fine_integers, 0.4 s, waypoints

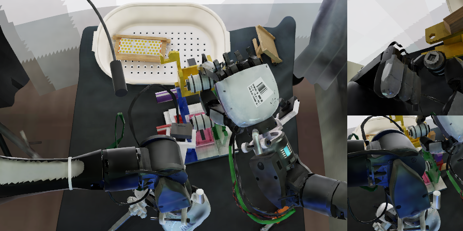R 475 0 191, 43 72 -53, -61 -20 -77, 29, tips 14 101 80, 16 46 85, 20 76 14, 36 76 4, 53 77 -6. L 284 92 63, -12 76 -64, -37 -63 -68, 18, tips 43 -92 60, 38 -47 63, 22 -65 6, 36 -66 -10, 51 -64 -22. Camera 148 15 843, 36 5 -93, 8 -100 -2
47466,-44,19057,-18896,9946,-659,2910,1441,10125,8040,1639,4598,8514,1999,7606,1374,3588,7632,410,5279,7670,-584,28440,9202,6327,-22588,3766,3333,1776,4294,-9210,6005,3789,-4731,6257,2211,-6531,589,3596,-6599,-1002,5098,-6429,-2229

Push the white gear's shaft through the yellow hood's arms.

47451,-35,19045,-18886,9958,-650,0,1436,10150,8044,1639,4593,8516,1999,7606,1374,3588,7633,410,5277,7669,-589,31102,11064,8214,-24842,-603,4764,0,4294,-9211,6006,3789,-4730,6257,2211,-6531,589,3598,-6599,-999,5098,-6429,-2229
